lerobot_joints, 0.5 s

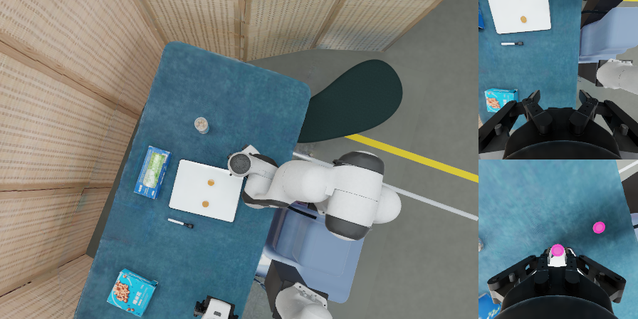R joints 4 6 -3 -155 1 161 73, 407 -241 59, 1 0 -100, -89 46 0, 28. L joints 0 -40 1 -154 0 112 45, 322 252 300, -3 -1 -100, -100 -1 3, 85. Camera 395 -194 1417, 2 -6 -100, -95 -32 0
{"right_j1.pos": 4.5, "right_j2.pos": 5.9, "right_j3.pos": -2.7, "right_j4.pos": -155.0, "right_j5.pos": 1.2, "right_j6.pos": 161.2, "right_j7.pos": 73.0, "right_grip.pos": 33, "left_j1.pos": 0.0, "left_j2.pos": -40.4, "left_j3.pos": 0.9, "left_j4.pos": -154.3, "left_j5.pos": -0.1, "left_j6.pos": 112.0, "left_j7.pos": 44.9, "left_grip.pos": 100}

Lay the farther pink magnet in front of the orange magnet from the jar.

{"right_j1.pos": 10.3, "right_j2.pos": 10.7, "right_j3.pos": 0.4, "right_j4.pos": -147.8, "right_j5.pos": 0.1, "right_j6.pos": 158.6, "right_j7.pos": 82.7, "right_grip.pos": 0, "left_j1.pos": 0.0, "left_j2.pos": -40.4, "left_j3.pos": 0.9, "left_j4.pos": -154.3, "left_j5.pos": -0.1, "left_j6.pos": 112.0, "left_j7.pos": 44.9, "left_grip.pos": 100}
